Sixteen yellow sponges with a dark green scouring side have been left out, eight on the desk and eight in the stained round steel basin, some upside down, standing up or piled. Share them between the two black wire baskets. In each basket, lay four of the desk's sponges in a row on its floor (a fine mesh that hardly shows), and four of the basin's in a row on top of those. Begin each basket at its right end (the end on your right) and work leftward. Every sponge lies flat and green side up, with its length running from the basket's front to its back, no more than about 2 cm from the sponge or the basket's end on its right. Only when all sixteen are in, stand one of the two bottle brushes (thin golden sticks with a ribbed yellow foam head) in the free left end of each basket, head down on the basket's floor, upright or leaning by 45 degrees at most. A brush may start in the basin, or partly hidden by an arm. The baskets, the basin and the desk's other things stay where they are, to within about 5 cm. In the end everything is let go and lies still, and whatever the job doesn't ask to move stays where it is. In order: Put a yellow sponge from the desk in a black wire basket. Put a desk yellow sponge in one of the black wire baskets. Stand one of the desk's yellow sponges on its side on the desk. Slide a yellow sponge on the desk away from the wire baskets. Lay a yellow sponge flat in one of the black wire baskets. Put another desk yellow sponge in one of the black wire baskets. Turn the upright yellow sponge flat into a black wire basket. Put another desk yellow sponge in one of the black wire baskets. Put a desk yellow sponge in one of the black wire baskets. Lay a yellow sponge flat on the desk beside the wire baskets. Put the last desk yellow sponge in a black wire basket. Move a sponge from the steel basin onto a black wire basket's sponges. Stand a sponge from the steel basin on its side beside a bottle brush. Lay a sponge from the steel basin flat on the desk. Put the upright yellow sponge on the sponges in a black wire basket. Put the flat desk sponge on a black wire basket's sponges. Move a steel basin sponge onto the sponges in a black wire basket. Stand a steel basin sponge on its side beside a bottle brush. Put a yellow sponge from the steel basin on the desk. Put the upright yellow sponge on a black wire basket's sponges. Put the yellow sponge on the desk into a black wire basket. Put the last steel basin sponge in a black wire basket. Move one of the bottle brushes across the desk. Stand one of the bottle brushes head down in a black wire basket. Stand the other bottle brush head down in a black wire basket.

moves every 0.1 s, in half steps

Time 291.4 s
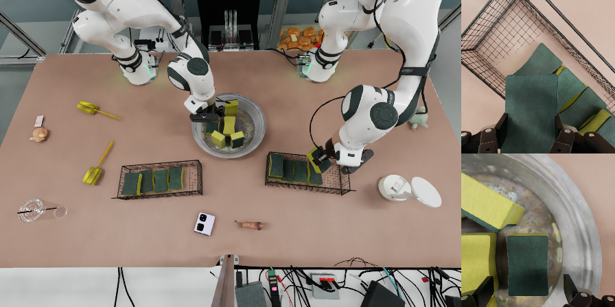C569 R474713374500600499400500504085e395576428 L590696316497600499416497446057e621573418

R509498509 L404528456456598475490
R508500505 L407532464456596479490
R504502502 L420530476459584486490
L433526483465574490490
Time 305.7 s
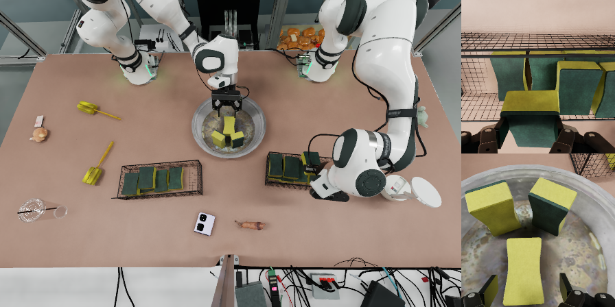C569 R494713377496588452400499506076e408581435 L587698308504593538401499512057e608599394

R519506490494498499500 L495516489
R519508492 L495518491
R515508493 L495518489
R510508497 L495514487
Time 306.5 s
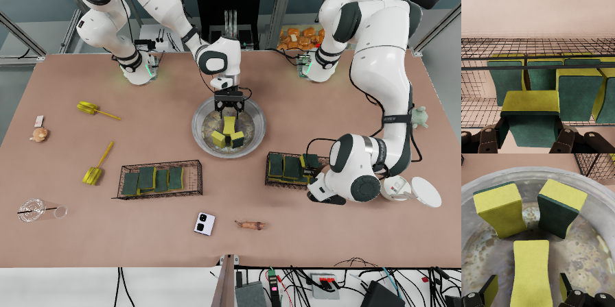C569 R497714375497587450400499505076e411583435 L586700306505592539401500513057e607603392

R496496502 L502494502
R496496502 L502498504
R496496502 L501498506
R496496502 L501498506
R496496502 L501498506
R496496502 L501498506
R496496502 L501498506
R496496502 L501498506
R496496502 L501498506
R496496502 L501498506
R496498502 L501498506
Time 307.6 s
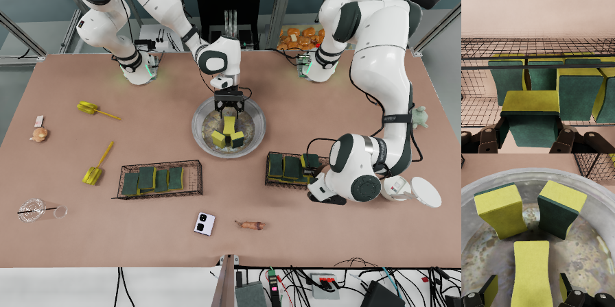C569 R497714375497587450400500505076e410583435 L586700306505592539401500513057e607603392

R496500502 L500498504
R496502502
hold
hold
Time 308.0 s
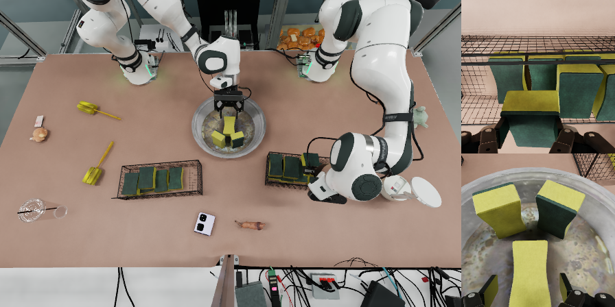C569 R497714376497587450400499505076e410583435 L586699307505592539401500513056e607602392

L498502498
L498504496
L498502496
R505514494496500500500 L498502496
R509528487490498499500 L498502496
R510552483482498500500 L497516490502500498490
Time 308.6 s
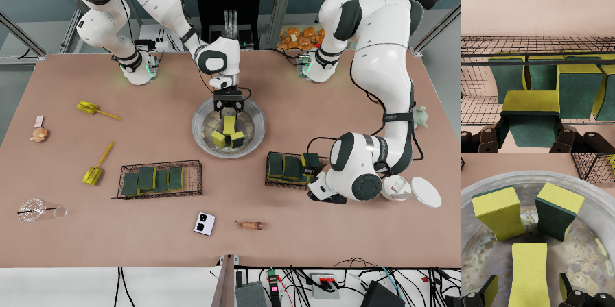C569 R496714374497585447400500505076e411583435 L586699307505592539401500513056e607602392

R512576481478498502500 L498530482506498499490
R516586486482498500500 L498552478512498497490
R520584486488498501500 L497572472519498496490
R524564486492498499500 L493578469516498498490
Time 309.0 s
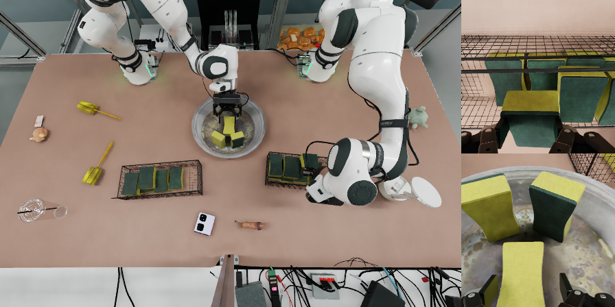C569 R494723373496580440400499505076e416587435 L586704306506590543401500513056e606608389

R526546485 L487578469512498497490
R525530489 L489562475506498499490
R523520492 L490538483
R522514496500498498460 L495516489
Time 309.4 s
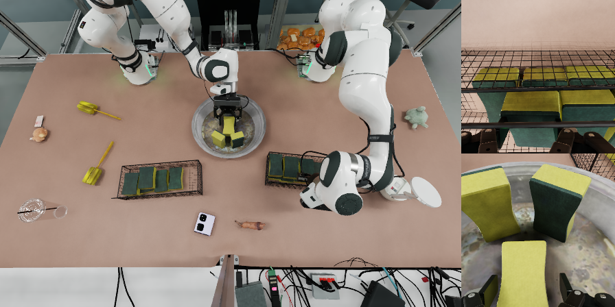C569 R495726371496579439400499505076e418589434 L585714304507589546401500514056e605620385

R520514498500498498460 L499500494
R518514500500498498460 L498496496502494500518
R518514500500498498460 L500498498502494500518
R516514500500498498460 L506498499502494500518
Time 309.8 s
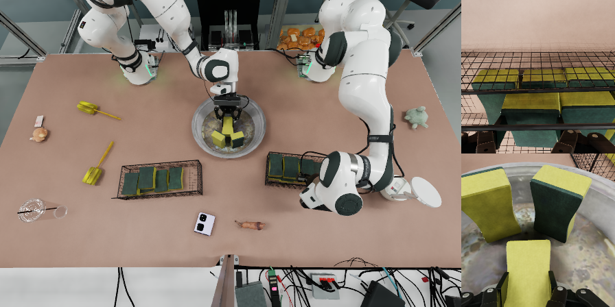C569 R495726371496579439400499505050e418589434 L585714304507589546401500514068e605620384

R516514500500498498460 L510496499502494500513
R512502503500498500460 L510488505
R508492505 L507478511
R506460505 L481460524502492500500
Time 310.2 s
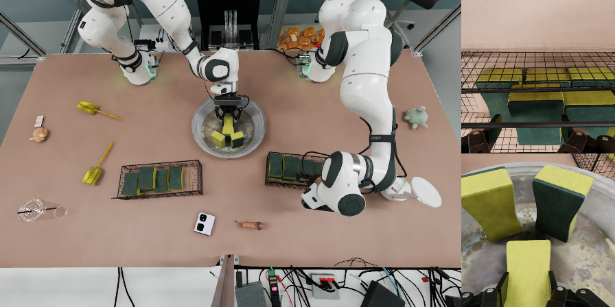C569 R496725372497579438400500505050e418589435 L586712304506589546401500513074e606619385

R504430504 L460446536502490500500
R500390502 L418448558502484498500
R493362505 L384456576500478498500
R479356508506502505490 L354472590500474496511
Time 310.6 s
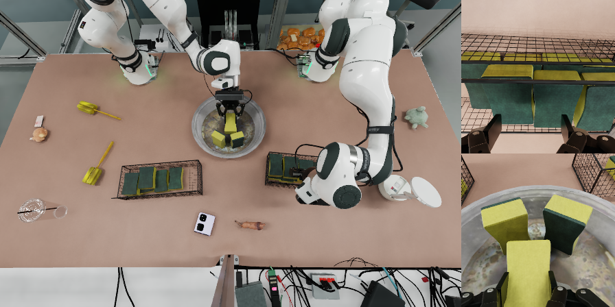C569 R499712370499578437400502504050e413584437 L574705309502589546400499507074e603611389

R467362511508504505490 L341484598500472496511
R438390500520516504490 L339490602500472496511
R415418485530526503490 L343492600498470498500
R384446470542540500490 L345490597498470498500
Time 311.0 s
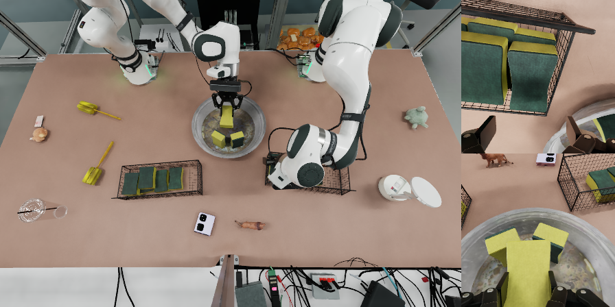C569 R493695368494582444401503515050e403576440 L547704323497589545400499495085e595603396

R366464458551548495490 L347488595498468498500
R349474458556556488490 L350486593498470496500
R345478464556558482490 L352488589498470496500
R340480475555560475490 L369490577498474496500
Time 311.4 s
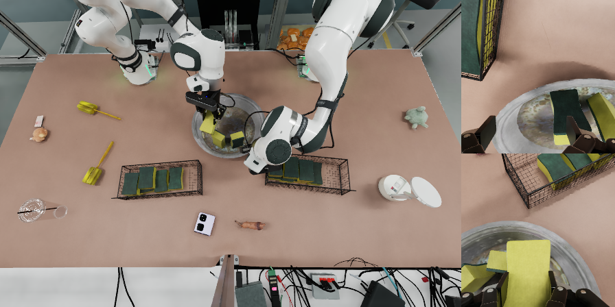C569 R472691359487595470411502545050e393572437 L522702337491590542402499481085e589599403

R339482485553560471490 L387492563498476498500
R336488495550560467490 L423494542500480498500
R335492501548560463490 L449496527500484498500
R335502505543560456490 L477496512500488498500
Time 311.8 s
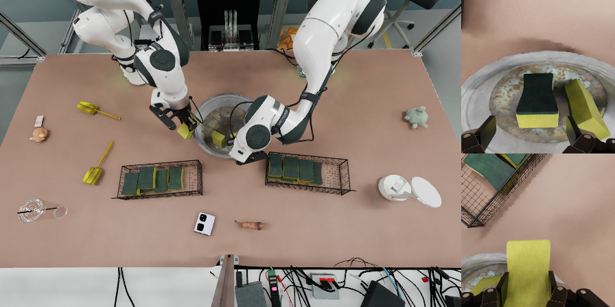C569 R447691354498600498432500573050e382569437 L509702345489591541403500474085e585598406

R334508507539560454490 L492496503500492500500
R330514513533560449490 L498496500502494500500
R329518517528560447490 L498496500
R325524524520560442490
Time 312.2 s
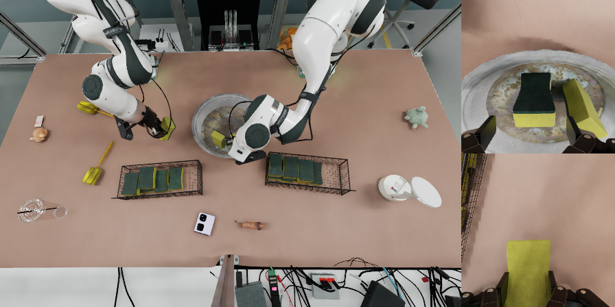C569 R420695353524596513460498592050e372566439 L508702345488591540404500473085e585598407

R322528528514562441490
R317532536508562441490
R315534539504564440490
R317536543498562439490
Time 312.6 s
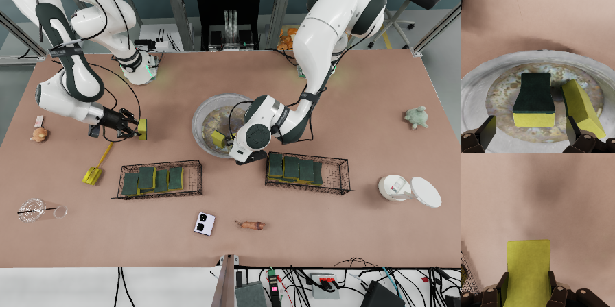C569 R389703358553585506493498600050e363566440 L508702344488591540404500471085e585598406

R317536541494562439490
R338534536489554447490
R354536529489548455490
R396530517489534467490
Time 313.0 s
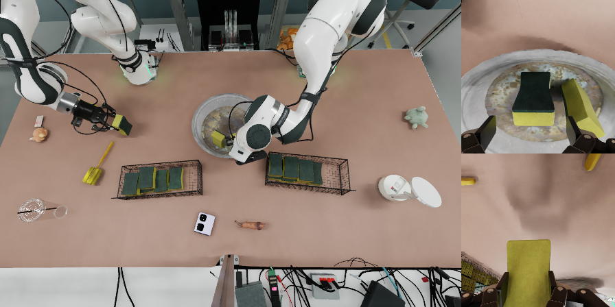C569 R363707367572568486522498598050e355567437 L508702345487590541404500471085e586598406

R431524507490524477490
R467514491489512487490
R488504479491506493490
R499498474490502495490
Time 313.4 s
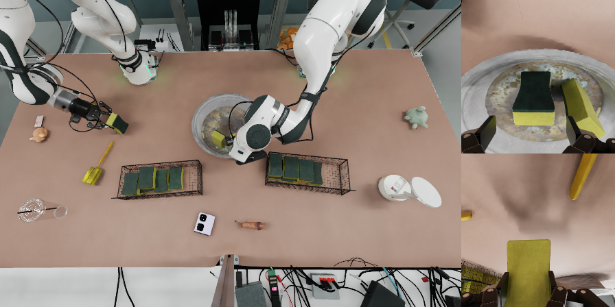C569 R357711370575564480529496596050e353569431 L508702345487590541404500471085e586598406

R501494474490500497490
R501494474490500497490
R500496476490502497490
R500498480492500497490
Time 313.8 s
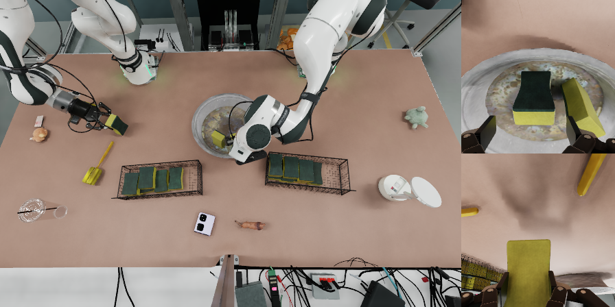C569 R357710367575562478529499596050e353569431 L508701345488590541404500471085e586598406

R499502488
R498504496
hold
L500504498
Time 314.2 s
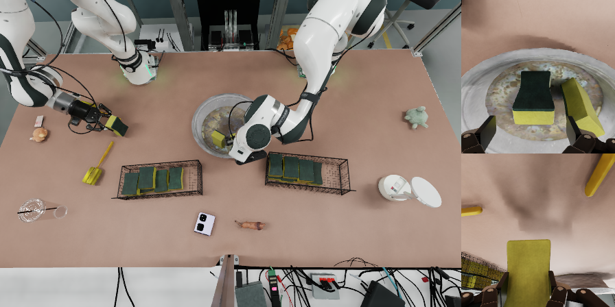C569 R357710366576562478528500596050e353570429 L508701345487590541404500471085e586598406

L500504498
R500496500 L500504498
R500496500
R502496500
R502496500
R502496500
R502496500
R498512496 L494516501
R495528493 L489530505
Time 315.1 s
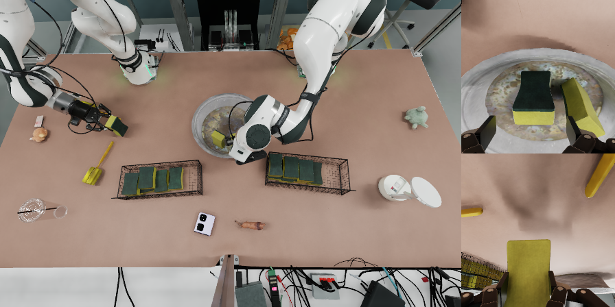C569 R356710366576561477529500596050e353571428 L508702345488590541404500471085e585598406

R488544495 L484550516
R484562500502500500490 L479568528
R484560502 L477570528
R487554505 L481568526
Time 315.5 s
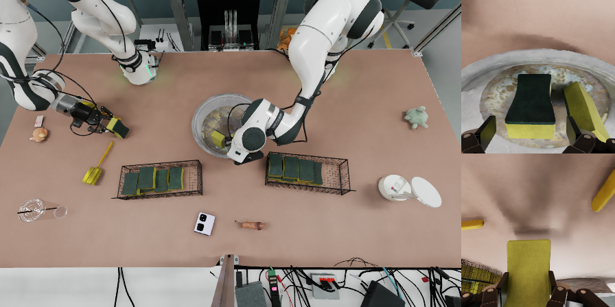C569 R355716366576561476530501595050e353573423 L506710348489590542404501472085e584601405

R492536503 L488550521
R496522504 L493534513
R496510502502500502526 L495516510498500502460
R496504502502500500526 L497506510498500502460
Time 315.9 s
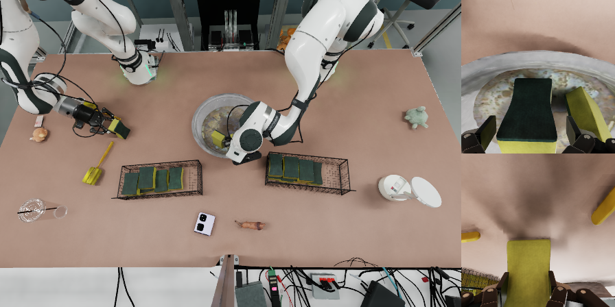C569 R355719366576561477529499596052e353575419 L506715349489590542404502472076e582603405

R496502504500500500526 L497502510498500504460
R498502504502500500520 L497502510498500504460
R498502504502500500507 L499500510498500504460
R497502506 L499500510498500504460
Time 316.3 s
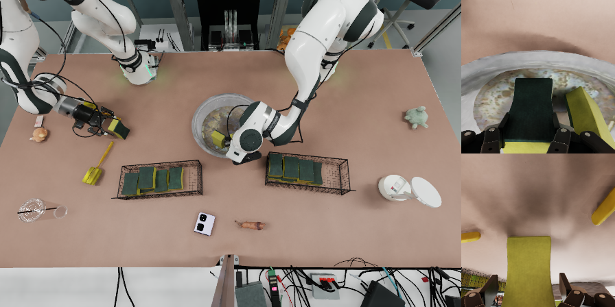C569 R355719366576561477529500596075e353575419 L506715349489590542404502472051e582603405

R495492512 L503490514498500504460
R490482517 L506478517
R480452522500494500500 L516444524498498504490
R471422525500486500500 L527410531
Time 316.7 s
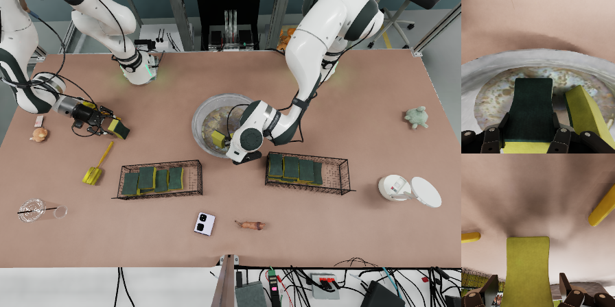C569 R353718368576561479527500596075e352575420 L506712349489590541404501472051e584600406

R467388525500464498500 L557368552498492502490
R466364519501446494500 L587338571498486502490
R477372512503424494500 L627346595500480500490
R483394508505408494500 L657364615500476500490
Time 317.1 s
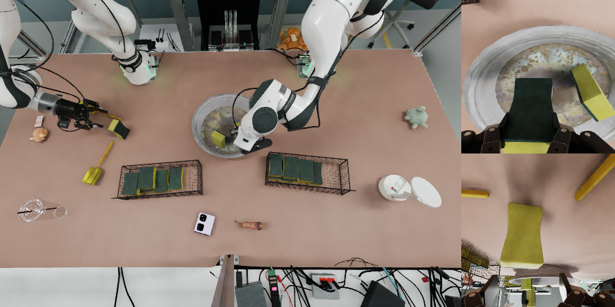C569 R350699370582557499499503600075e351572426 L514692354487591540406501467051e592586415

R497438506508396497500 L670418624502474502490
R510476501508386497500 L668466626502472502490
R514508497510382497500 L662518623500472504490
R515526495514378497500 L656552621498472504490
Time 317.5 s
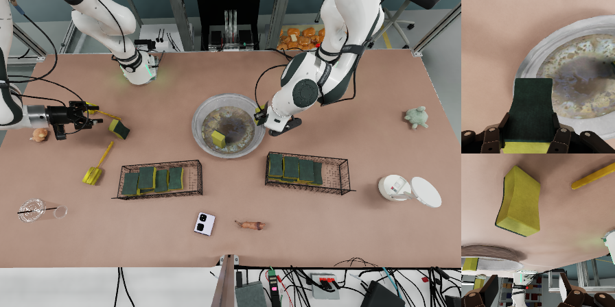C569 R353689371573554542448504585075e354577417 L537686368484590539410503456051e607570430

R511530491516378500500 L653576620495472506490
R507526487514380499500 L653588618495474506490
R504520482514380501500 L638584607495478508490
R504514480514382503500 L623574595495480508490
